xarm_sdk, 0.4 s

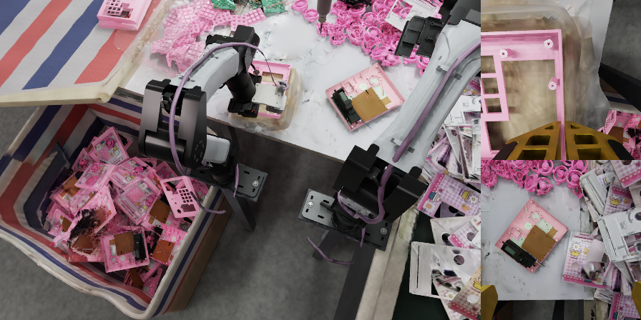R 270 -200 299, 46 2 -89, 0 -100 -2, 94. L 172 142 56, 3 -19 -98, -99 -17 0, 2. Camera -226 -91 863, 30 24 -92, 39 -91 -12
right.set_servo_cartesian([270.3, -200.5, 299.1, -178.4, -27.3, -0.6])
right.set_gripper_position(850)
left.set_servo_cartesian([171.5, 142.5, 55.6, -180.0, -11.1, -80.2])
left.set_gripper_position(18)

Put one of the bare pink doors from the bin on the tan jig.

right.set_servo_cartesian([270.2, -200.4, 299.1, -178.4, -27.3, -0.6])
left.set_servo_cartesian([172.0, 142.4, 41.9, -180.1, -11.2, -80.3])
left.set_gripper_position(0)
